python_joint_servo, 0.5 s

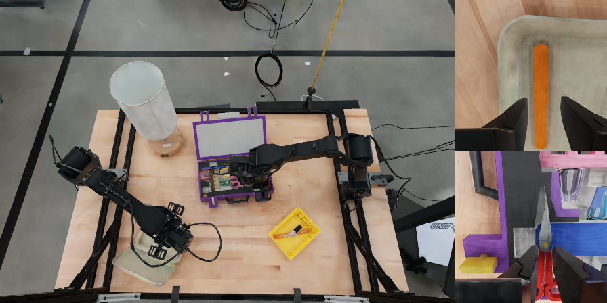R joints -2 113 80 -56 -1 -10, 22 -98 65, 0 1 -100, 99 12 0, 10. L joints -32 101 62 -52 0 -15, -166 214 59, 0 0 -100, -95 32 0, 24. Camera -299 4 1055, 41 1 -91, 1 -100 -1
right.servo_j([-0.043, 1.977, 1.396, -0.973, -0.010, -0.169])
right.gripper.move(0.010)
left.servo_j([-0.565, 1.766, 1.086, -0.899, 0.000, -0.254])
left.gripper.move(0.024)

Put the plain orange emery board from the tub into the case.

right.servo_j([-0.037, 2.001, 1.409, -0.971, -0.009, -0.156])
right.gripper.move(0.000)
left.servo_j([-0.571, 1.766, 1.087, -0.898, 0.000, -0.259])
left.gripper.move(0.025)
